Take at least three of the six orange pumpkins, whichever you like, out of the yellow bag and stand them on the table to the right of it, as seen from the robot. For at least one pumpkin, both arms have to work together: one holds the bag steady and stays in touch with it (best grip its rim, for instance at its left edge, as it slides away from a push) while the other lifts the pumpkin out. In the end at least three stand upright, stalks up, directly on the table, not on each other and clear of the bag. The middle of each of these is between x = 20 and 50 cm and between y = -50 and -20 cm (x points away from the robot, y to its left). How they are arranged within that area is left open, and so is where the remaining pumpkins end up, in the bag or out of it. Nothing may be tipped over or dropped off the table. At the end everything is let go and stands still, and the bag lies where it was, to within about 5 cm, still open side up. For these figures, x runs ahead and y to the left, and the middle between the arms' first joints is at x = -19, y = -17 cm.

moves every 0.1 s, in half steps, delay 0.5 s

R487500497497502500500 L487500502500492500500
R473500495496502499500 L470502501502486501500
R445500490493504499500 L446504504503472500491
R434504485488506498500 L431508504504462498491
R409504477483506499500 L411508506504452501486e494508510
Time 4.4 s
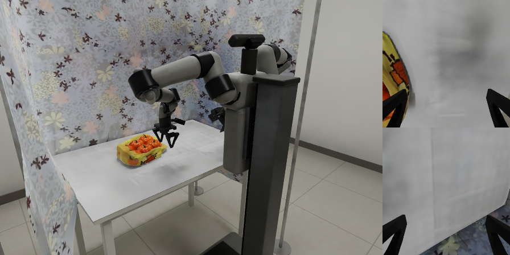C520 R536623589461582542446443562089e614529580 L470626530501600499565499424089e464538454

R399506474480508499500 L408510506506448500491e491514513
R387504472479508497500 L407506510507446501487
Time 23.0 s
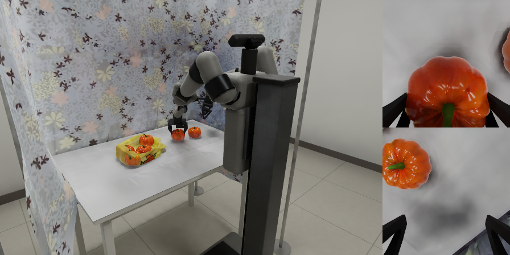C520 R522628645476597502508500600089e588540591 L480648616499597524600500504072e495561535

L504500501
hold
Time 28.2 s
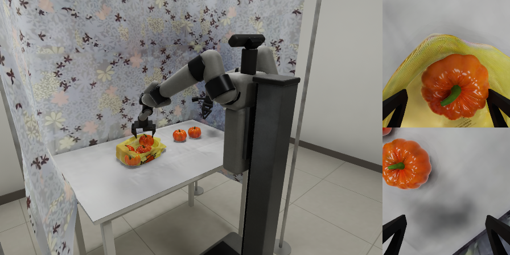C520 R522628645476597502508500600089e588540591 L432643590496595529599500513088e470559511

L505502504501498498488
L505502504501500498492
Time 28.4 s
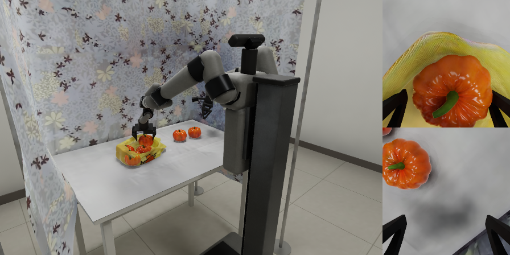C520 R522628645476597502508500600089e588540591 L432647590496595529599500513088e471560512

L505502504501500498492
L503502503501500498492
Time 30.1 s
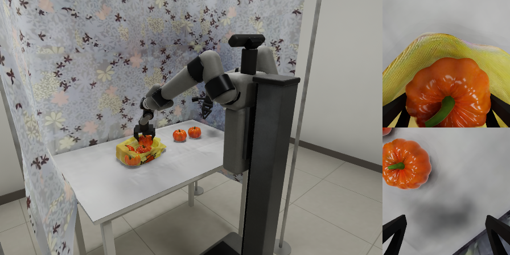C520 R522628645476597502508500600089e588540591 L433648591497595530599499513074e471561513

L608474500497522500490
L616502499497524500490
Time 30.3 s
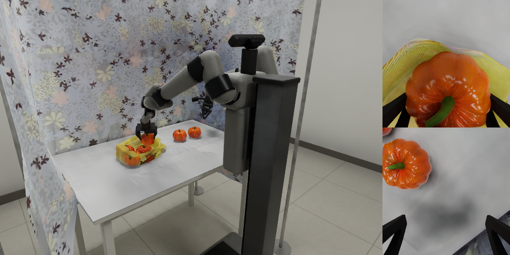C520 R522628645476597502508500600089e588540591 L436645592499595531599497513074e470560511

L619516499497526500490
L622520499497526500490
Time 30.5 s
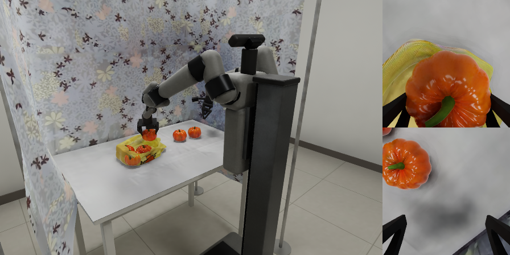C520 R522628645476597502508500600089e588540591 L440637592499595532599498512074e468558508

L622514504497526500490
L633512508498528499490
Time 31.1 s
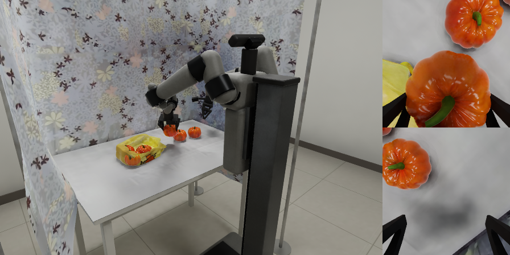C520 R522628645476597502508500600089e588540591 L473633594505595531599500487074e467560505

L510548503
L504542498
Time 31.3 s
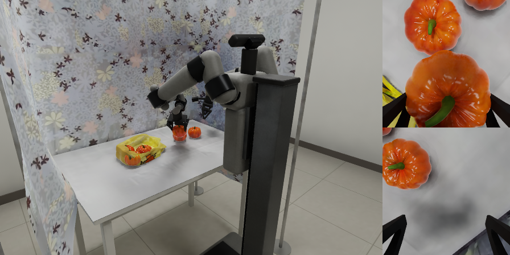C520 R522628645476597502508500600089e588540591 L486634595508595530597499477074e469563507

L502526501
L504516501
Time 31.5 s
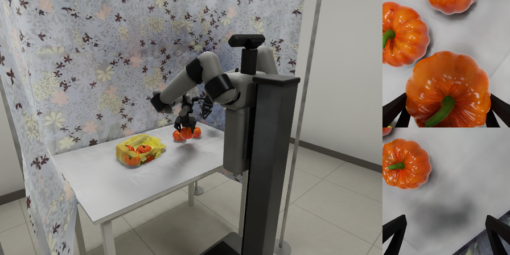C520 R522628645476597502508500600089e588540591 L496638595511595529596498471074e471567509

L504508501500502500516
L503504500500502500516
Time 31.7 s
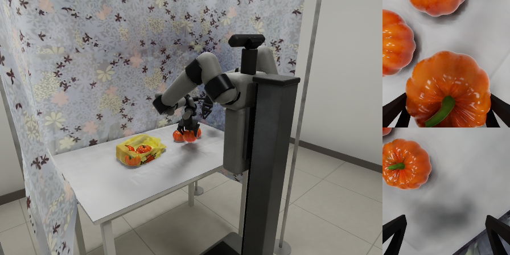C520 R522628645476597502508500600089e588540591 L498643595511595529595499469074e473570510

L500502500500502500514e503514497
Le503514497
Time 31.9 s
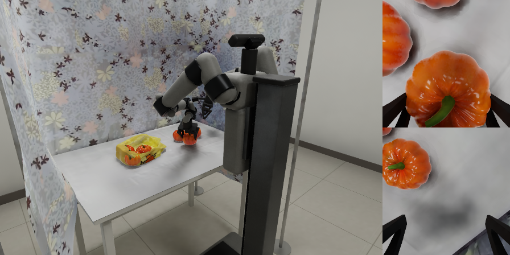C520 R522628645476597502508500600089e588540591 L498646595510595529595499470074e474571510

hold
hold
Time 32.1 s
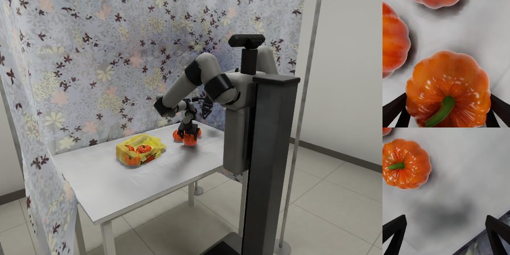C520 R522628645476597502508500600089e588540591 L498648595510595529595499470074e474572510

hold
hold
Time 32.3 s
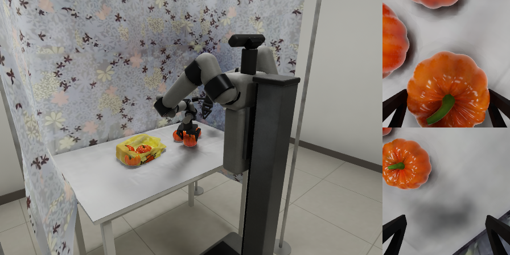C520 R522628645476597502508500600089e588540591 L498648595510595529595499469087e474572510

hold
hold
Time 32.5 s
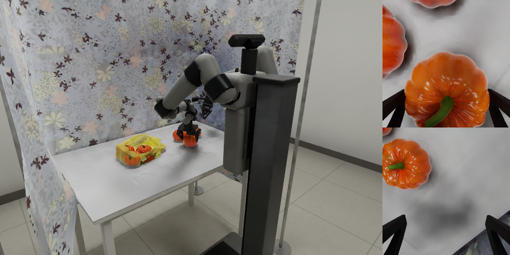C520 R522628645476597502508500600089e588540591 L499649595511595529595499469088e474574510

L500484500
L500468500
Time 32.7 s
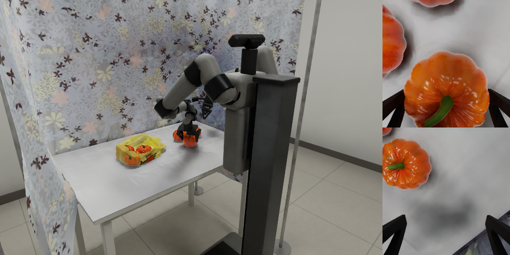C520 R522628645476597502508500600089e588540591 L499649595511595529595499469088e474574510

L501440498
L492422494
L487424484
L486438473
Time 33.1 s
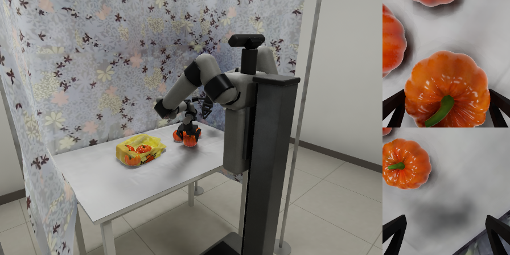C520 R522628645476597502508500600089e588540591 L499648595511595529595499468088e474574510

L483460467
L483474470
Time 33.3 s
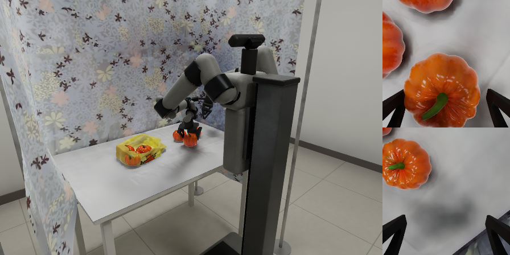C520 R522628645476597502508500600089e588540591 L500644595512595529595498468088e474573509

L488486477
L490490487e488464492
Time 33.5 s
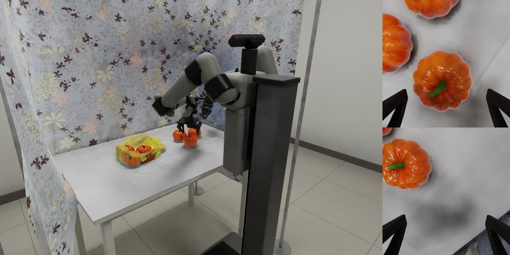C520 R522628645476597502508500600089e588540591 L500636594512595529595498468088e472570508

L495496493e493468499
L494498498
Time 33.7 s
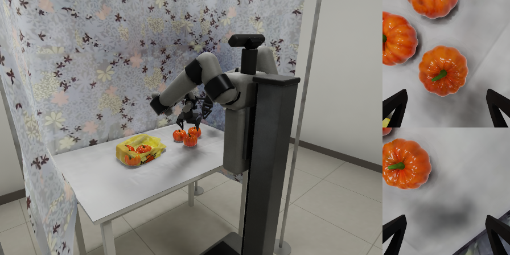C520 R522628645476597502508500600089e588540591 L499630592512595529595498468088e470568506

L496502499
L497502497
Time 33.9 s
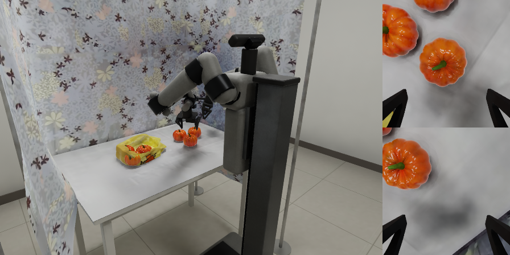C520 R522628645476597502508500600089e588540591 L498628589512595529595498468088e469567504

L497502497
L497502497
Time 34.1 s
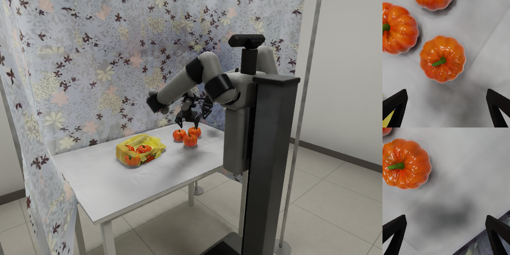C520 R522628645476597502508500600089e588540591 L498626588512595529595498467088e468565503

L497502497
L497502497
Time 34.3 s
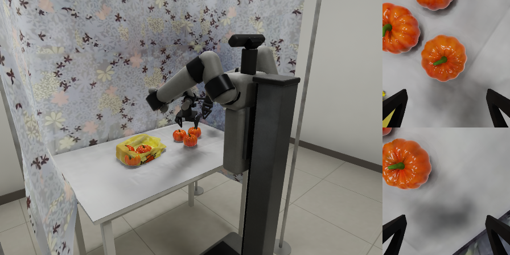C520 R522628645476597502508500600089e588540591 L497626588511595529594499467088e467563503

hold
hold
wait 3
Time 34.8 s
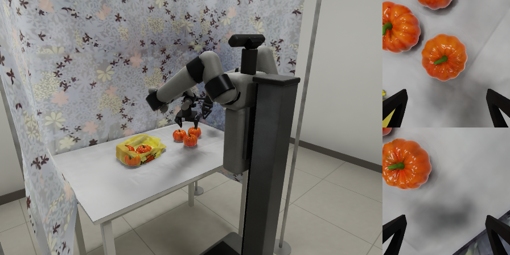C520 R522628645476597502508500600089e588540591 L497626588511595529595499468088e467563503

hold
hold
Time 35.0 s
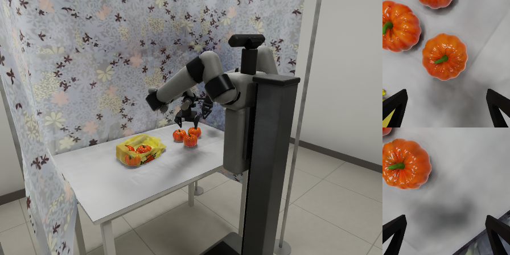C520 R522628645476597502508500600089e588540591 L497626588511595529595499468088e467563503

hold
hold
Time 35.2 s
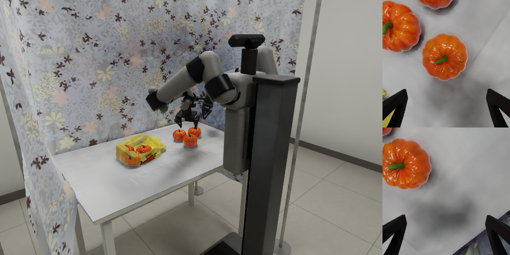C520 R522628645476597502508500600089e588540591 L497626588511595529595499468088e467563503

hold
hold
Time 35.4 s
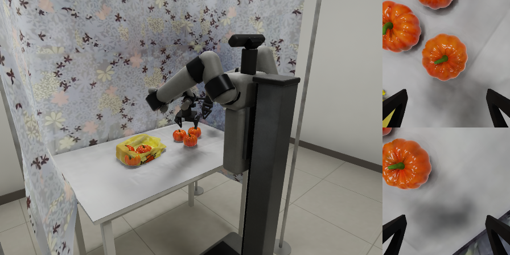C520 R522628645476597502508500600089e588540591 L497626588511595529595499468088e467563503

hold
hold
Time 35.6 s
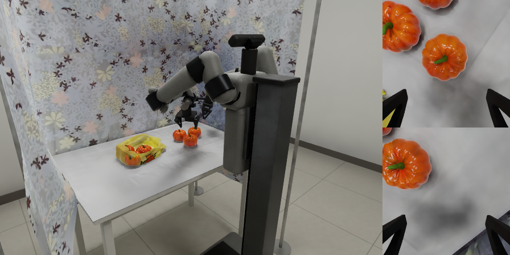C520 R522628645476597502508500600089e588540591 L497626588511595529595499468088e467563503

hold
hold
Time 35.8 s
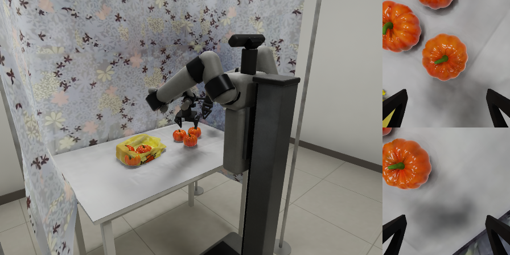C520 R522628645476597502508500600089e588540591 L497626588511595529595499468088e467563503

done
